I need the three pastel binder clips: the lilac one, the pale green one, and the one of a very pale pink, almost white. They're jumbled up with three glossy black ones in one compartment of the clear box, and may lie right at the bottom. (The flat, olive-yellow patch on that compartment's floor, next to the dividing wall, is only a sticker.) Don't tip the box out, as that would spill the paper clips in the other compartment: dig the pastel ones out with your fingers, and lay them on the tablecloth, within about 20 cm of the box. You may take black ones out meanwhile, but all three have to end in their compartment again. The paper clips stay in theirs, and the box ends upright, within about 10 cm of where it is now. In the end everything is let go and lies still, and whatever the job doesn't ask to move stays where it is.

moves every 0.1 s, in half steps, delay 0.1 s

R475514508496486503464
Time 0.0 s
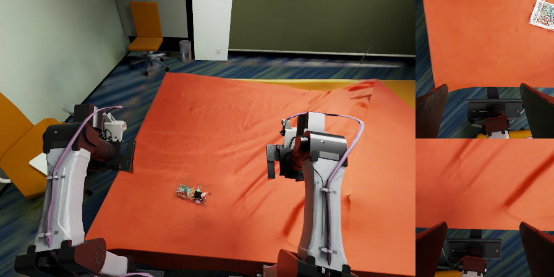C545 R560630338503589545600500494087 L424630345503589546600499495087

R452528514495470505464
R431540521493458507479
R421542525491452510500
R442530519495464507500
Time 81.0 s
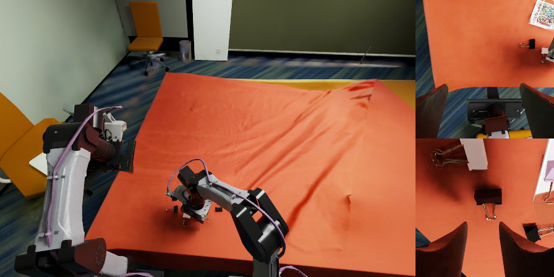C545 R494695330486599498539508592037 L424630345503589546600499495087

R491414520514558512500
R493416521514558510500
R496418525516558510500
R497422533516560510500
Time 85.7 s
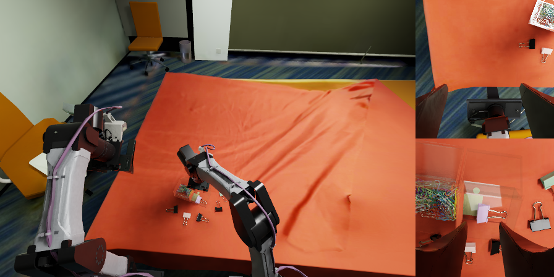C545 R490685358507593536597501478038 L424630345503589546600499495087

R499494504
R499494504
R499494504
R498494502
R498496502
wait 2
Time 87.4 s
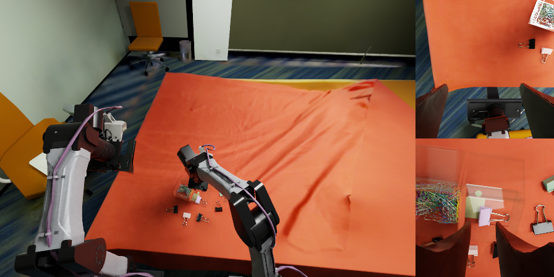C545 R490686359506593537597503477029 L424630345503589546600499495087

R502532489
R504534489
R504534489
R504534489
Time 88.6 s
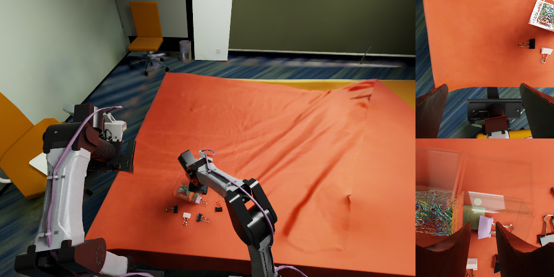C545 R490693359506593538597503477029 L424630345503589546600499495087

R508534489
R508534489
R508534489
R508534489
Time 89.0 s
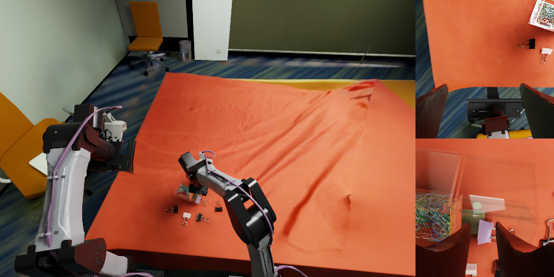C545 R490696359506592538597503477029 L424630345503589546600499495087

R508528489
R508522489
R506518489
R506518489
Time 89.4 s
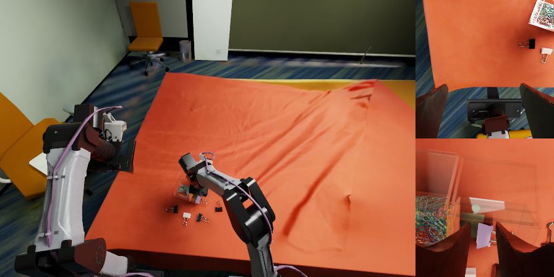C545 R490698359506593537597503477029 L424630345503589546600499495087

R505514491
R505510493
R503510493
R503510493
R503510493
R503510493
R503510493
R503508493
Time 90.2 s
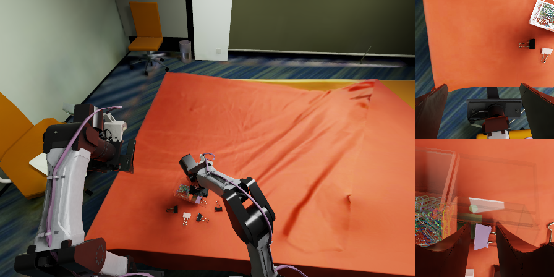C545 R490699358507593537597502476029 L424630345503589546600499495087

R501506496
hold
hold
hold
R500502498498500502471
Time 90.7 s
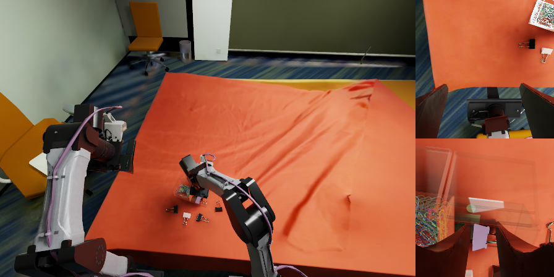C545 R491700358507593536597502476029 L424630345503589546600499495087

R500502498498500502471
R500500498498500500485
R500500498498500500485
R500500498498500500485
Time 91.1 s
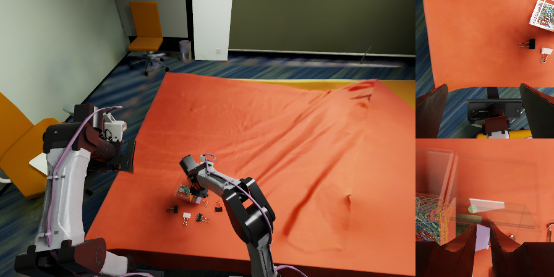C545 R491700358507593536597502476016 L424630345503589546600499495087

R493486507
R488472516
R485458521
R485444523505500505490
R487434520505500505490
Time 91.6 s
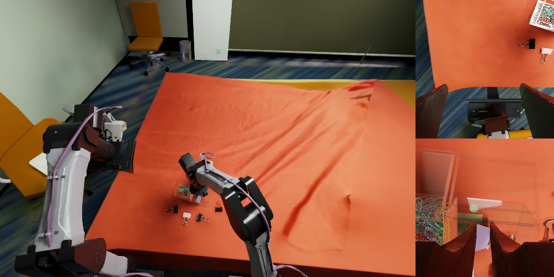C545 R491698359509594534597500476016 L424630345503589546600499495087

R488426516505500505490
R487408518507498505490
R486398516507498507490
R486416516509498507490
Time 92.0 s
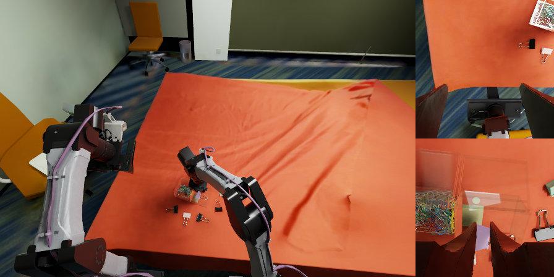C545 R490690359510594532597498475016 L424630345503589546600499495087

R488440514510498509490
R491458508507498507490
R495462505505498505490
R493462505505498505490
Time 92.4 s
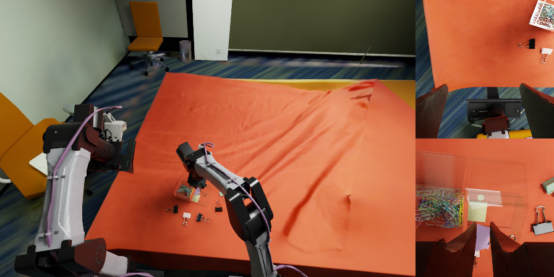C545 R490686361509594533597499475016 L424630345503589546600499495087

R493460507507498505490
R491462508507498507490
R493464507507498507490
R493464507507498505490
R493464505507498505490
R493464507507498507490
R493464507507498507490
R493464505507498505490
R493464505507498505490
R491464506507498507490
R493464505507498507490
R493464505507498505490
R493464505507498505490
R493464505507498507490
R493464507507498507490
R493464505507498505490
R493464505507498505490
R493464507507498507490
R493464507507498507490
R493464505507498505490
R510464484513492504490
R526462461519488503490
